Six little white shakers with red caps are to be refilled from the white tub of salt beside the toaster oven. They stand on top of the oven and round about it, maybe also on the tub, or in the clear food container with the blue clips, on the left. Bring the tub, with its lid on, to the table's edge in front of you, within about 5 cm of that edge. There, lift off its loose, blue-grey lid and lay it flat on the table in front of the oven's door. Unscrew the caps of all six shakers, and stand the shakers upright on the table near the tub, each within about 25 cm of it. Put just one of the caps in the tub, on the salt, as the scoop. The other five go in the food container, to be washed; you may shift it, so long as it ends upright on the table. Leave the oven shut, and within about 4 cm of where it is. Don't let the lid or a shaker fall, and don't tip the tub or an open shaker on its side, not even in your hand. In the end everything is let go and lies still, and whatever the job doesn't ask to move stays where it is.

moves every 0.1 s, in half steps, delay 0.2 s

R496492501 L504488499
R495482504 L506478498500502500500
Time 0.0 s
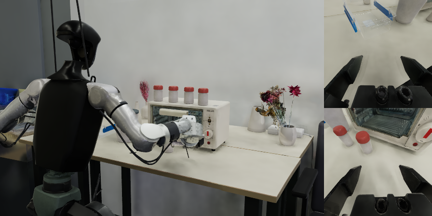C510 R520590541489554583599507508082e489563477 L394593598571556543554495416081e357563534

R474476517508504500495 L530454495501514497500
R454476529514508498495 L551438490501524496500
R419490548524514497490 L586426482500538492493
R399500560528516496493 L610424476499548490493
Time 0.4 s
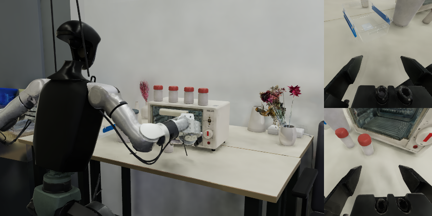C510 R516588543491552585600506506077e485565476 L398587597574556538548496413081e357561537

R381512570532518496493 L627426471499556490492
R376520574531516492500 L629434464497558490495
R383522570531514491500 L629438462495560491494
R390518565528512489500 L629442462493560492500
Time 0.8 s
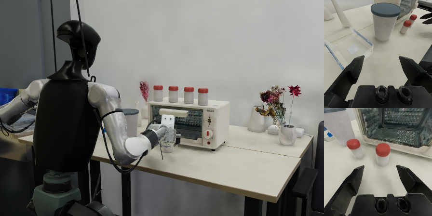C510 R501590553501538592600506496069e474573476 L416574595584551518523497403073e358558548

R415512549520508492500 L625446465492560494500
R435510535513504496500 L623452466491558497500
R460506519508500498500 L620456467491558499500
R474502510 L621458471492558502500
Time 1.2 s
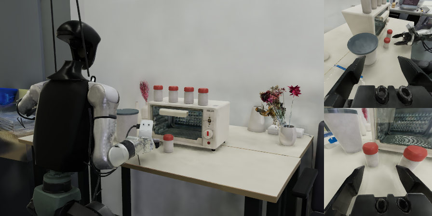C510 R486594562512524596599502488068e460579478 L440559589589544485484499401068e370553567

R483500505 L609464479497552503500
R484500503 L598466484499546503500
R484500503 L569478491501530502500
R484500503 L547482498501520502500
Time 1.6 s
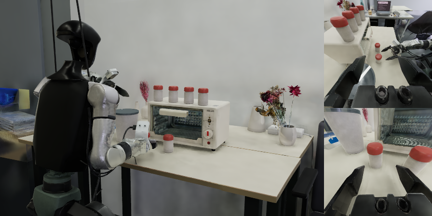C510 R484594563513522597599501487068e458579479 L462549583579540454450499414068e392547579

R487498504 L521490502503510501500
R492498502 L511490501
R496498501 L503492501
L504488499
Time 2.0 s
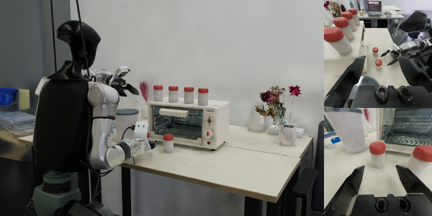C510 R482594564512522597599502488068e458579479 L469547583572541444440497420068e404543580

L506488498
L505488496
L503490497
L501494497
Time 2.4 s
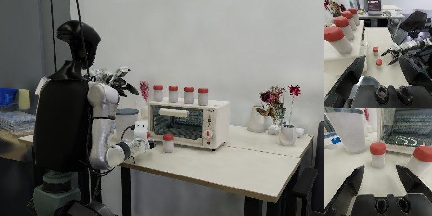C510 R482594564512522597599502488068e458579479 L469547583572541444440498420068e404543580

L502496499
hold
hold
hold
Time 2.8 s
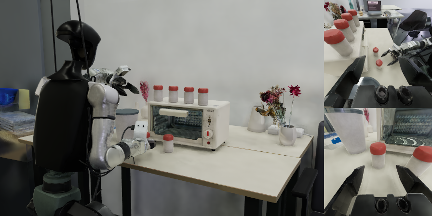C510 R482594564512522597599502488068e458579479 L470546583572541444439499420068e404542580

hold
R500502508
R499504517
R501508537
R501512552
R503516556
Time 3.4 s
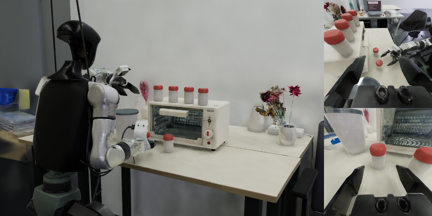C510 R482594566512521597599502488068e458580481 L470546583572541444439499420068e404542580

R501520552
R501516537
R502512527
R502506512
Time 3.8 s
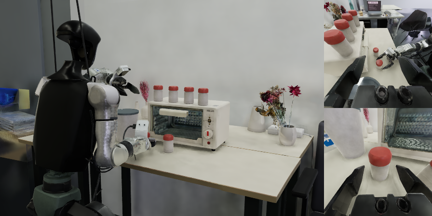C510 R482596576512522597599502487068e460581489 L470546583572541444439499420068e405542580

R502502508
R499498504499498498462
R499496504499498498462
R499496504500498500476
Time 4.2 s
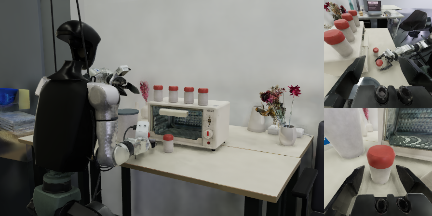C510 R483597577512523597599502487061e461582491 L470546583572541444439499420068e405542580

R500494506502500499490
R499494504502500499490
R501496504502500499490
hold
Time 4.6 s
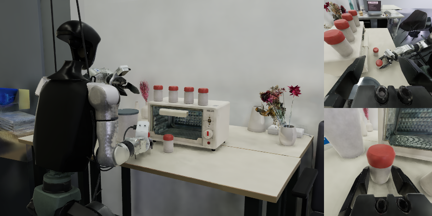C510 R483597577512523597599502488041e461582491 L470546583572541444439499420068e405542580

hold
R500488500
R500478500500498500490
R494452502500482500490
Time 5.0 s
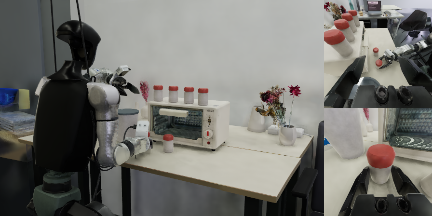C510 R483597577511523597599501488041e462581492 L470546583572541444439499420068e405542580

R492434502500468500490
R488414502501446502490
R484406501499430504490
R481404500497418505490
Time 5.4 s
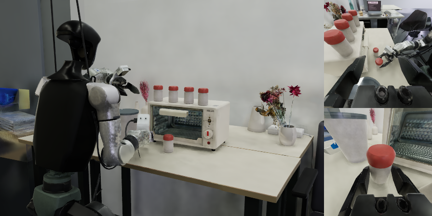C510 R482588578499522597600499502041e467580493 L470546583572541444439499420068e405542580

R480404498498414507490
R486418496497420509490
R492424494497426509490
R496446493496446508490
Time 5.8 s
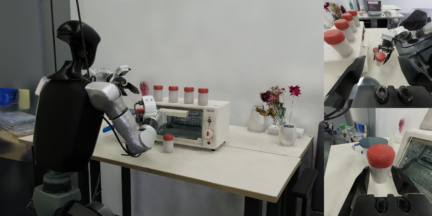C510 R477571579452523585587498550041e484572500 L470546583572541444439499420068e405542580

R500462494498464507490
R503480495498484507490
R506486500501494504490
R508488500
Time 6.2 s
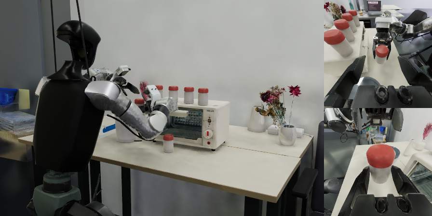C510 R475563579427522564566502575041e491563509 L470546583572541444439499420068e405542580

R511486501
R509486501
R509486501
R509488501
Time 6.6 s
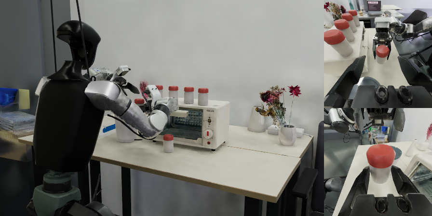C510 R475563578425523562565503576041e492562510 L470546583572541444439499420068e405542580

R507490502
R504494501
hold
hold
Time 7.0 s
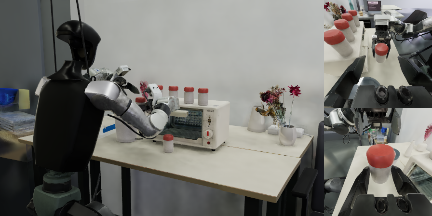C510 R476561579426521563565502576041e492562510 L470546583572541444439499420068e405542580

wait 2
L506502494
L513506488
L528514477
L539522469
L542528466
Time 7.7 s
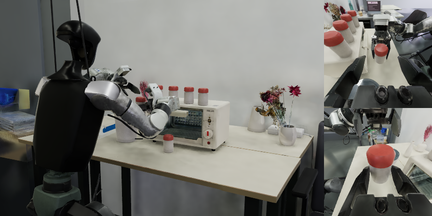C510 R476561579426521563565502576041e492562510 L472547581572541444439499421068e406543580

L541530469
L529524478
L519518486
L507510496
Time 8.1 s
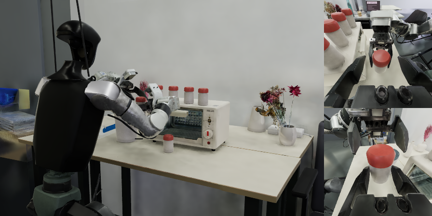C510 R476561579426521563565502576041e492562510 L479551575572541443438499421068e409545579

Re506494494 L503508497
Re506494494 L500506500500498500462
L500504500500498500462
R496502501 L500504500498498501475
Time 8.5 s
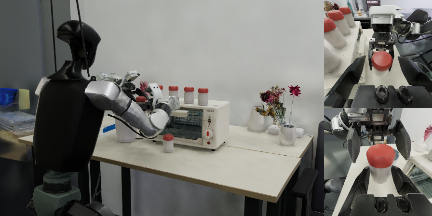C510 R476561578426521563565502576041e492561510 L480551574572541444439499421062e410546578

L500502500498500501489
L499502498498500501489
L500502500498500501489
hold
hold
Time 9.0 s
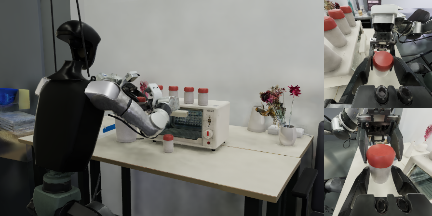C510 R476561578425521563565502576041e493561509 L480552575573541445440499420042e410547578

R503498501500510500490 L500500500500492500490
R503498501500518500490 L500500500500482500490
R503498503500532500490 L502498499500470500490
R505496503502538499490 L502494499500462500490
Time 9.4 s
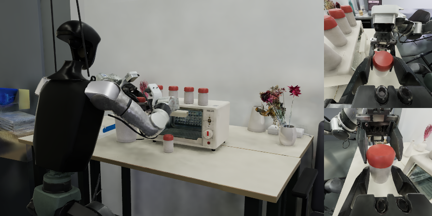C510 R476561578427521565567503574041e492562508 L480552575574541447442499419042e409547578

R505494503502546499490 L502494499500456500490e477516499
R504492501502548499490 L500492500500454500490e484520496
R504494501500550500490 L499492498500452500490
R506496498499550498490 L498494501499452498490
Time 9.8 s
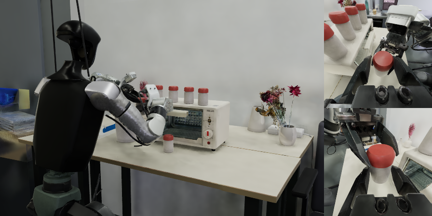C510 R477562579445521580583503556041e490566504 L481552576584542466464499407042e406551578

R504498499499548498490 L496494499500454500490
R503500497499544498490 L496496499500458500490
R503502497500536500490 L495498497501466502490
R501506497498530501490 L495502497501472502490
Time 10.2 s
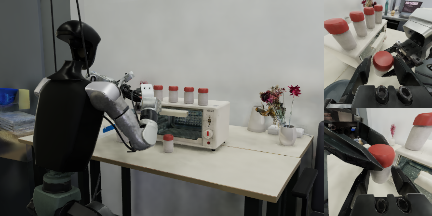C510 R478561580471521593596502529041e485571502 L481551576591541494493499400042e409556575

R501506497497518499490 L497494497501486502490e514496498
R501508497496508499490 L498484492
R501510497 L500478492
R502508499 L500476494
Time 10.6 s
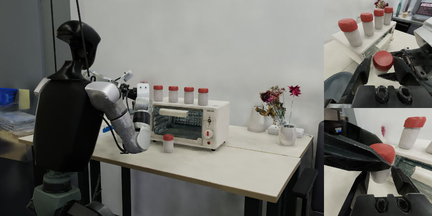C510 R478560580486521597599502514041e480574504 L481550577591541508509500400042e415559572

R500506500 L500488500
R499506498
R500504500
hold
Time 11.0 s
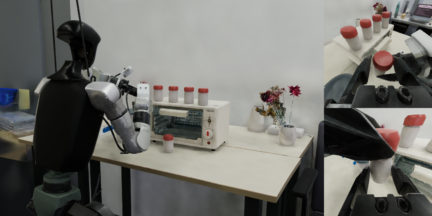C510 R478561579487522597599502513041e480574504 L481546576591541506507499400042e415555573

hold
hold
hold
hold
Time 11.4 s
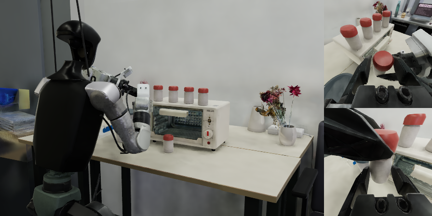C510 R478561579487522597599502513041e480574504 L481547576591541507508499400042e415555574

hold
R500506494 L492498509
R501510489500498500490 L485498519500498500490
R483524480502488499490 L470504551499492498490
R463532476503478497490 L459512578497486497490
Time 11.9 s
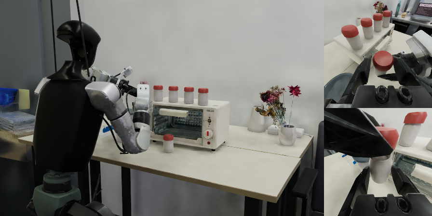C510 R478562578486523596599503513041e479575502 L479546577591542507508500400042e412555575

R426548471504466499490 L451526613499478496490e397492519
R398556469504458499490 L454532627498476492490e408494508
R379564466504454499490 L450538637498470492490
R373568468506450498490 L448538631498466492490
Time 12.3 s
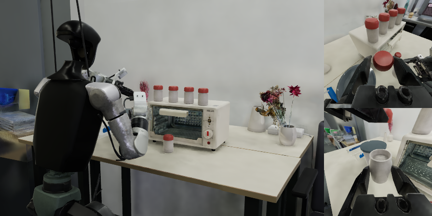C510 R470570574473523594596503527041e478576494 L472550592590542515518498402042e401554577

R373570468506450498490 L435536621497448499490
R374572466504452499490 L423536610497434503490
R394572470502460499490 L410540595492422507490
R412572473503468501490 L401548585486416510490
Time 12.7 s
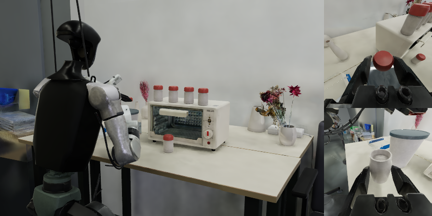C510 R447584568446523581583502555041e473578487 L461559615582541540546495411042e393556576

R446562481503480501490 L393566575483414514490
R467552487501488502490 L389580574480414517490
R486530494 L386596573479414519490
R490516495 L386604573477416522490
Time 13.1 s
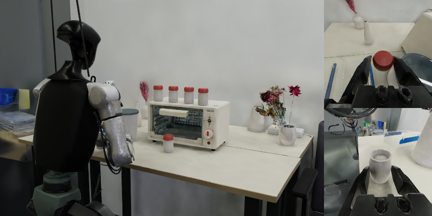C510 R437595565435523573575501566041e470579487 L446570629551552569583493445042e395562573

R493504498 L406604567483432518490
R493500498 L425602561488448514490
R495500497 L455586545497470509490
R495500497 L478576532500486506490
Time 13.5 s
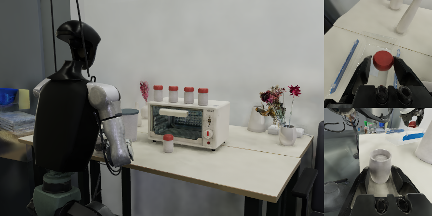C510 R436598565435522572574501567041e469579487 L431586639517564575598497481042e399565571

R495500497 L491548519
R495500497 L497528511
R495500497 L500508506
L503498503
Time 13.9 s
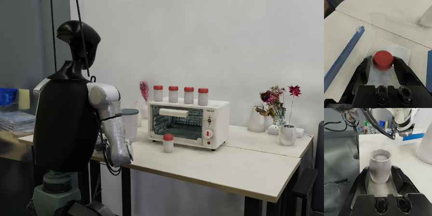C510 R436598565435522572574501567041e469579487 L427599644507566574600499492042e402564572

L503494503
L503492503
L503492503
L503492503
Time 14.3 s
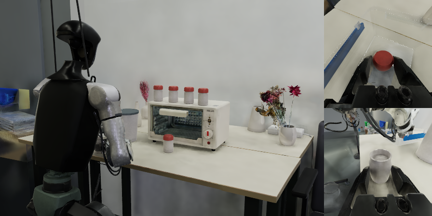C510 R435598564434522572574501567041e469579487 L427600644506566575600499492042e402564572

L503494503
L503494501
L501496502
hold
hold
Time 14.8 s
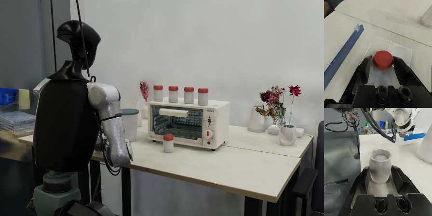C510 R435598564434522572574502567041e469579487 L427599644507565575600500491042e402564572

hold
R502500499500500500532 L497502499500500500514
R502500499500500500532 L498502501500500500509
R500498500502500499522 L498500501500500500506
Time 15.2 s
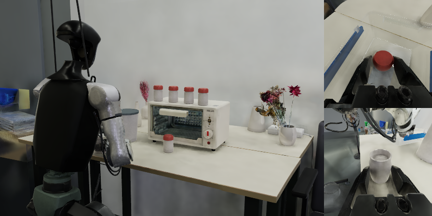C510 R435598564434522572574502567049e469579487 L427599644507565576600500491044e402564572

hold
hold
hold
hold
